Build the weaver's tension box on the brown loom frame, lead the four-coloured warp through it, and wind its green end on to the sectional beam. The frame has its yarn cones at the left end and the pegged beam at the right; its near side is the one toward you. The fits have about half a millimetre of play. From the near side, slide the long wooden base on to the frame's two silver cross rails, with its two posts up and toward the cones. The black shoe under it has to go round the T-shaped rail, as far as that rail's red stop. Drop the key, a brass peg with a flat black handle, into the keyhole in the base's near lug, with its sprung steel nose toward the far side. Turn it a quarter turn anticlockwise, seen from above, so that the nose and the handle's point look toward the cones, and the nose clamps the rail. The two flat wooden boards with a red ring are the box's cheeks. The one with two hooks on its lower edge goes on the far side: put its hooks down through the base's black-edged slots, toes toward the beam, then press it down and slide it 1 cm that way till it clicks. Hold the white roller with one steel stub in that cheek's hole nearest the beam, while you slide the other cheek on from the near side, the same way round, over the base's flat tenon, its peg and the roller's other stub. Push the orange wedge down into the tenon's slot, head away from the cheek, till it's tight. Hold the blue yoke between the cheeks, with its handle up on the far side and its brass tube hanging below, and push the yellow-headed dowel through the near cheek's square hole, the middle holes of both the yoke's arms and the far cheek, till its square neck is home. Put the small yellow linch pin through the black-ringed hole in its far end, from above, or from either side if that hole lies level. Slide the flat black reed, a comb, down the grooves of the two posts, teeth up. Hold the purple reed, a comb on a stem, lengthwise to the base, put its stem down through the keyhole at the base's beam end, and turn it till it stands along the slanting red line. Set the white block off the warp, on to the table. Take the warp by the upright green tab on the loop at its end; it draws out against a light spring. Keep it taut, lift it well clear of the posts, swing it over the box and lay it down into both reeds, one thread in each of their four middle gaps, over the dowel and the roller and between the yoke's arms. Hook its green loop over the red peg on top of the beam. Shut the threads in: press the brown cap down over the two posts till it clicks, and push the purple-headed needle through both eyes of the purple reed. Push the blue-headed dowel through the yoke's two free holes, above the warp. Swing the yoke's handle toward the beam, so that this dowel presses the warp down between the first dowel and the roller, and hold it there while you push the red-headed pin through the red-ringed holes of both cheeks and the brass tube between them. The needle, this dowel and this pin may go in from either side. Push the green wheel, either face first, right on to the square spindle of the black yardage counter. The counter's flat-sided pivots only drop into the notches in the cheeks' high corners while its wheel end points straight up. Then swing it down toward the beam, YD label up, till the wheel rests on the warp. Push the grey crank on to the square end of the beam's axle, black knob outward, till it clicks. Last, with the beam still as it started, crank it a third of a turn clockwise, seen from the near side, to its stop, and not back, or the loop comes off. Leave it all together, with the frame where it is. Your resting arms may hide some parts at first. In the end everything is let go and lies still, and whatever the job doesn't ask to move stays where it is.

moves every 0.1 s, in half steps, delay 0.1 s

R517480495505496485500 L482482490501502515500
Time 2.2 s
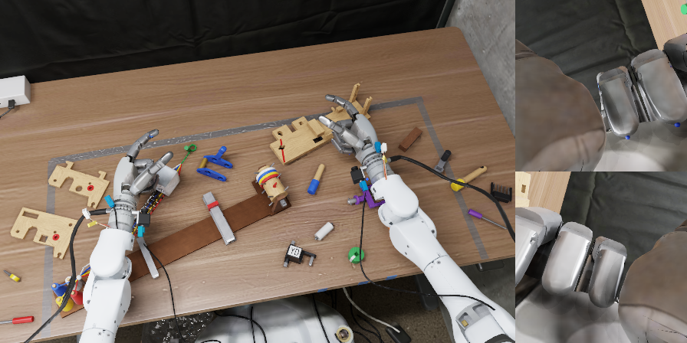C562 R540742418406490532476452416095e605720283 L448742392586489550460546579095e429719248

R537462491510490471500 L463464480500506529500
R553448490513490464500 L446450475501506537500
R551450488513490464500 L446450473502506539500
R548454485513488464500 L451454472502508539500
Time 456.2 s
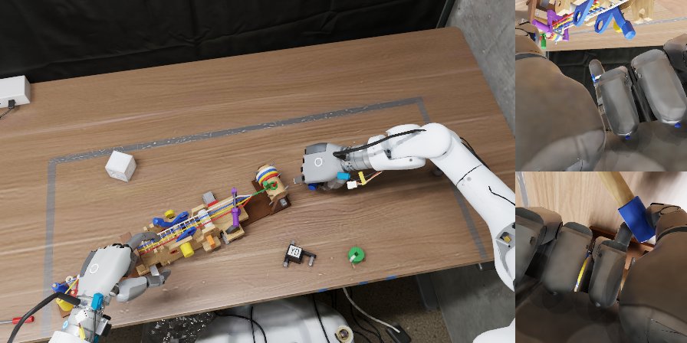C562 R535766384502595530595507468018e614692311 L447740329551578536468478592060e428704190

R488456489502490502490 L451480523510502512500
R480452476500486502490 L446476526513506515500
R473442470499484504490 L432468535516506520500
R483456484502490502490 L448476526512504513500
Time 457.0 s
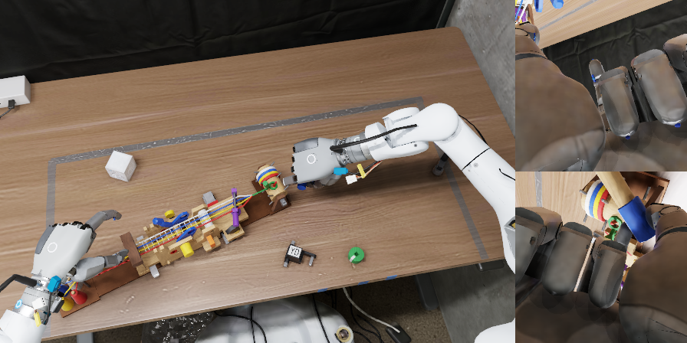C562 R525749374493595529598512485018e616686313 L426732338539579547482457588060e418703203

R476478469500490498490 L461480521508502510500
R468474459500488500490 L461482521510504510500
R457466450502484502490 L452478523512504513500
R474480468502490502490 L470484516507502507500
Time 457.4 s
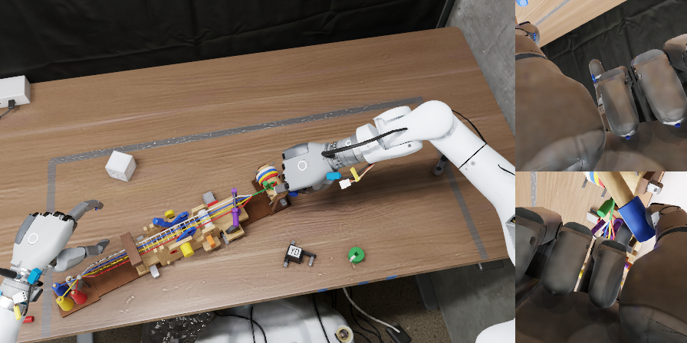C562 R519743366491595529599512492018e616683314 L418728341535578551487450585060e414701209

R472484468500490500490e503484507 L504502503496504499520
R464482456500488500490e500482510 L529522489489508494520
R455478448502486500490 L538532485487508491509
R474488468502492500490 L524522491493506494500
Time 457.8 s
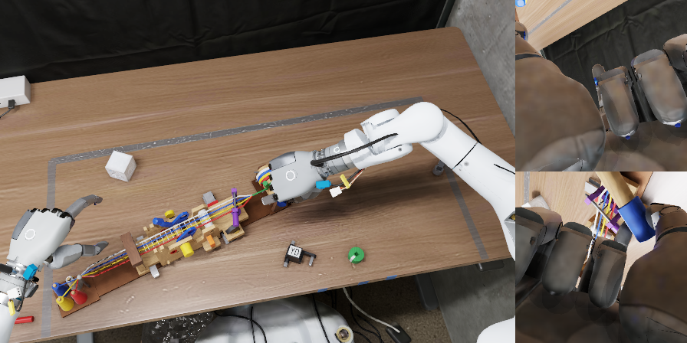C562 R512739358488595528599513500018e615682315 L421730341539579547488454588077e412700211

R470490467502490500490 L531528488489508494500
R460488457500488500490 L542536484484510491500
R448484443500484502490 L553546478482512488500
R468490465502490502490 L535532487489508494500
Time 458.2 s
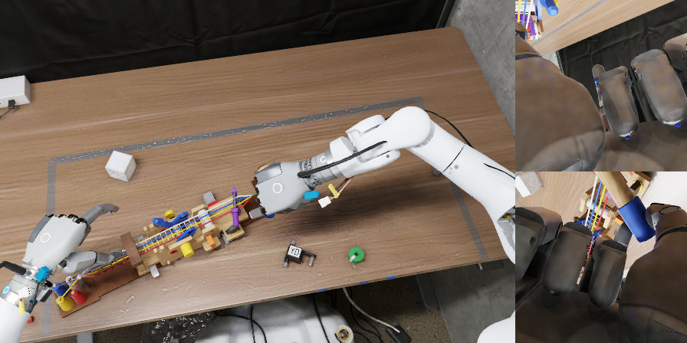C562 R505737350485595527599514508018e613682317 L429737338547580537491463592077e412700212

R468494467502490502490e490492510 L535530487487508493500
R458496457502488500490e483494515 L544534484484510489500
R450496443502484500490 L553546480482512488500
R467496463500490500490 L533532486489508494500
